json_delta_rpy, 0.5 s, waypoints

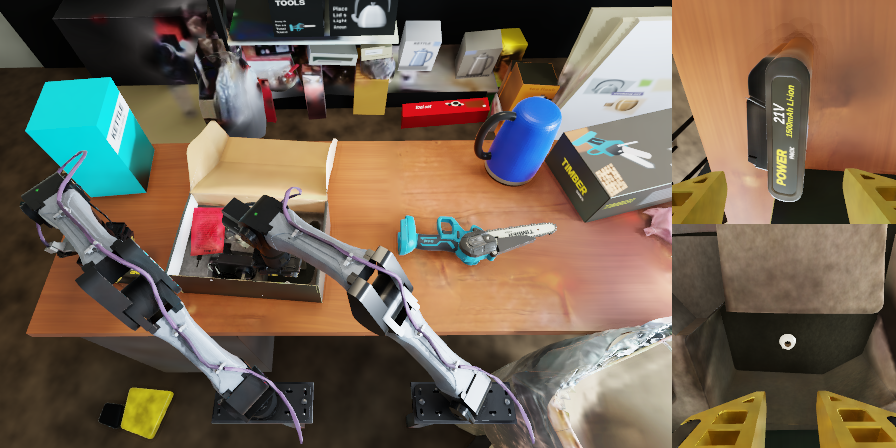R 269 177 84, 2 -1 -100, -9 -100 1, 22. L 273 533 125, -10 0 -100, 99 -5 -10, 55. Camera -83 35 923, 49 2 -87, 0 -100 -2

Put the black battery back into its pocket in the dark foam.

{"right": {"position": {"x": 0.9, "y": -0.7, "z": -41.0}, "rotation": {"roll": -0.3, "pitch": 0.2, "yaw": 0.4}}, "left": {"position": {"x": -3.3, "y": -3.7, "z": -32.7}, "rotation": {"roll": -0.7, "pitch": 0.0, "yaw": -1.3}, "grip": 0.61}}
